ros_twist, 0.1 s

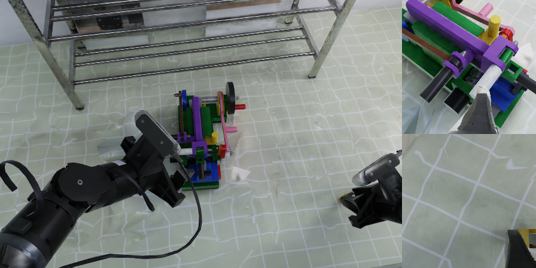R 237 -282 50, 45 21 -87, 40 -92 -1, 26. L 319 70 161, 41 -61 -68, -84 -55 -2, 59. Camera 92 59 676, 47 -7 -88, -14 -99 0

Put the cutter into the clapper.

right_twist: {linear: {x: -0.004, y: 0.003, z: 0.006}, angular: {x: 0.00, y: 0.00, z: 0.00}}
right_gripper: {position: 0.027}
left_twist: {linear: {x: 0.000, y: 0.000, z: 0.000}, angular: {x: 0.00, y: 0.00, z: 0.00}}
left_gripper: {position: 0.060}
